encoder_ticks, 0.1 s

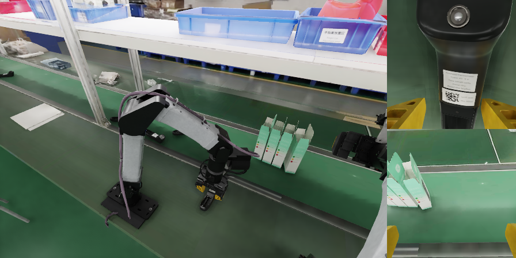R joints -18 51 64 -48 -16 -9, 274 -321 307, 84 2 -55, 1 -100 -2, 94. L joints -57 103 64 -56 1 -57, 156 39 28, -5 7 -100, 0 -100 -7, 48. Camera -233 -110 636, 69 39 -61, 49 -87 0
1842,2634,2782,1505,1868,1942,94,1397,3225,2776,1415,2055,1399,48

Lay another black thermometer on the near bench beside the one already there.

1842,2634,2782,1505,1868,1942,94,1461,3160,2843,1339,2046,1507,48
